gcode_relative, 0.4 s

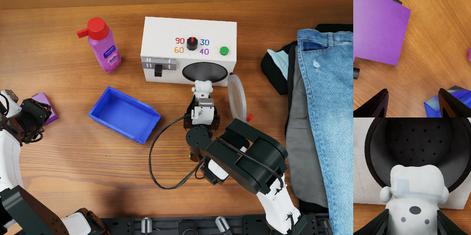R 373 -54 65, 99 -8 -13, -7 -100 2, 40. L 314 393 115, 56 -6 -83, 64 -61 47, 46. Camera 28 28 894, 33 -1 -95, -2 -100 0

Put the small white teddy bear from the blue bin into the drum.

T1 G91 G1 X0.1 Y0.4 Z-0.1 A0.0 B0.0 C0.1 S27.2
T2 G91 G1 X-20.6 Y11.2 Z-26.3 A13.1 B3.8 C-4.9 S46.8
